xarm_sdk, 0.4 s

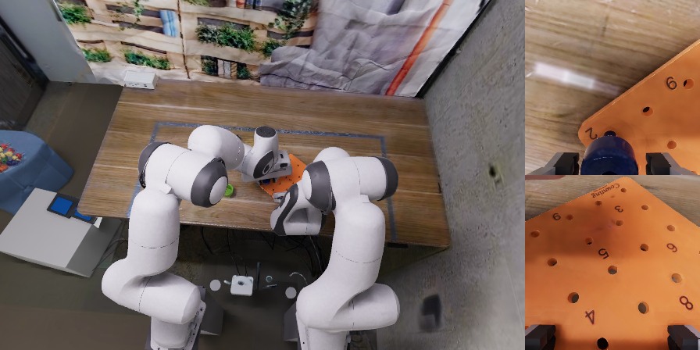R 452 -147 20, 42 10 -90, 24 -97 0, 78. L 489 -24 43, -17 -5 -98, 26 -97 1, 47. Camera -104 -27 1222, 47 2 -88, 7 -100 2
right.set_servo_cartesian([451.7, -147.3, 20.4, 179.9, -25.7, 14.1])
right.set_gripper_position(850)
left.set_servo_cartesian([489.0, -24.4, 42.5, 179.6, 10.2, 15.0])
left.set_gripper_position(510)

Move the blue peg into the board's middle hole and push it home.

right.set_servo_cartesian([449.8, -148.3, 15.5, 180.2, -25.1, 14.0])
left.set_servo_cartesian([489.3, -22.1, 43.5, 180.1, 10.1, 14.8])
left.set_gripper_position(505)
